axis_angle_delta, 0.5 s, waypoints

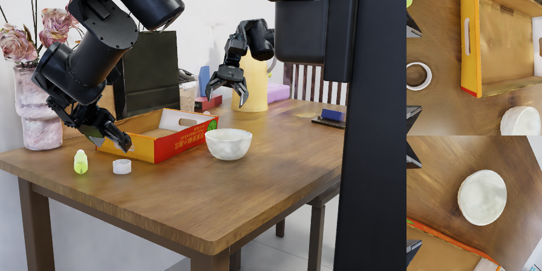R 287 -76 117, -24 54 -81, 76 63 19, 90. L 331 326 68, 4 -64 -77, -100 -8 1, 85. Camera -532 1043 395, 61 -75 -26, -78 -63 0

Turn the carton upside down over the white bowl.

right position: 13.4 -4.6 -1.6; rotation: 0.02 0.36 -0.93 28.3; gripper: 10.6
left position: 5.5 -4.5 0.7; rotation: -0.15 -0.19 0.97 1.6; gripper: 10.7
